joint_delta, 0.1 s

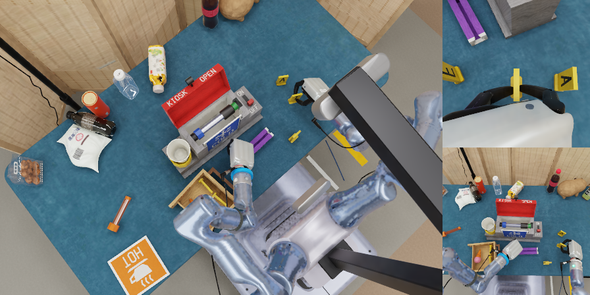R joints 9 -85 30 -115 -35 70 -40, 362 -319 69, 25 46 -85, 89 -46 2, 6, tips -2 86 126, 1 117 132, -11 89 83, -29 88 80, -49 93 78. L joints -89 -97 5 -109 20 71 60, 330 -17 52, 1 0 -100, 64 -77 1, 21, tips 8 72 133, 10 117 139, 16 85 84, 33 86 78, 51 92 73. Camera 204 194 1292, 16 -15 -98, -66 -75 1

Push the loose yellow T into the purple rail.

R500532465493438427518494i500500500r500500500 L500499501501499498500479t500500500i500500500r500500500l500500500
